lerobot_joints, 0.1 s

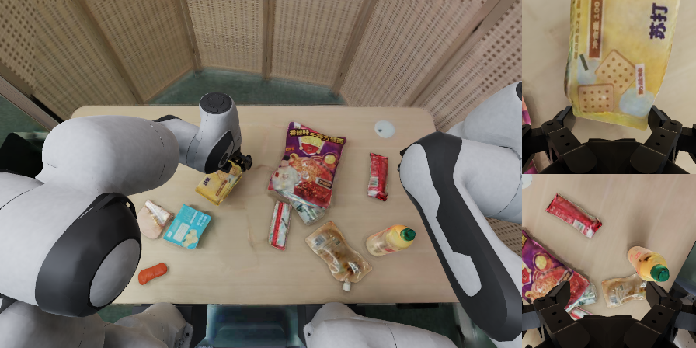R joints -7 -36 -14 -151 -9 115 10, 330 -384 309, 0 0 -100, -93 -36 0, 85. L joints -13 18 -8 -133 4 150 136, 486 60 79, -1 -1 -100, 43 90 -1, 80. Camera 119 -36 924, 36 0 -93, 0 -100 0
{"right_j1.pos": -6.6, "right_j2.pos": -36.2, "right_j3.pos": -13.8, "right_j4.pos": -150.6, "right_j5.pos": -9.1, "right_j6.pos": 115.1, "right_j7.pos": 10.1, "right_grip.pos": 100, "left_j1.pos": -13.1, "left_j2.pos": 17.6, "left_j3.pos": -7.8, "left_j4.pos": -132.8, "left_j5.pos": 3.8, "left_j6.pos": 149.9, "left_j7.pos": 136.4, "left_grip.pos": 95}

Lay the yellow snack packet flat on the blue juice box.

{"right_j1.pos": -6.6, "right_j2.pos": -36.2, "right_j3.pos": -13.8, "right_j4.pos": -150.6, "right_j5.pos": -9.1, "right_j6.pos": 115.1, "right_j7.pos": 10.1, "right_grip.pos": 100, "left_j1.pos": -10.2, "left_j2.pos": 5.5, "left_j3.pos": -6.3, "left_j4.pos": -150.0, "left_j5.pos": 1.9, "left_j6.pos": 155.5, "left_j7.pos": 137.4, "left_grip.pos": 64}
